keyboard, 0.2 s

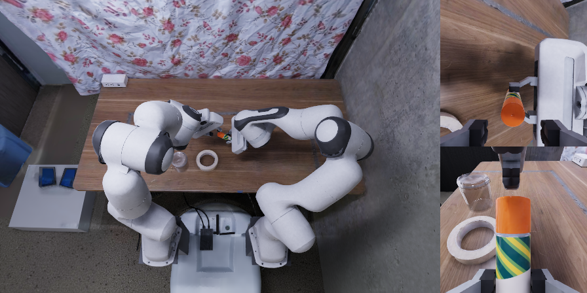R 33 1150 636, -71 70 1, 1 -1 100, 26. L -35 1085 635, 70 71 -2, 71 -71 -1, 46. Camera 1257, -1 89 46, 100 1 0

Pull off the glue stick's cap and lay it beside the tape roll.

R> x5 L> d1 f1 s1 x1
